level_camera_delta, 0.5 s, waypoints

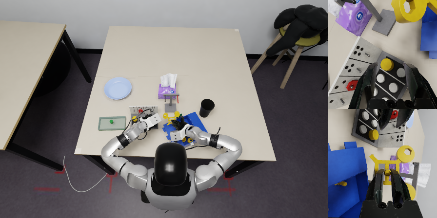R 63 939 436, -61 50 61, -15 -83 53, 9. L -42 970 471, 43 64 63, 49 42 -76, 39. Camera 1077, 1 87 48, 100 -1 0

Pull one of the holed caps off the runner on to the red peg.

R510503488516468474491 L509473477522533526501
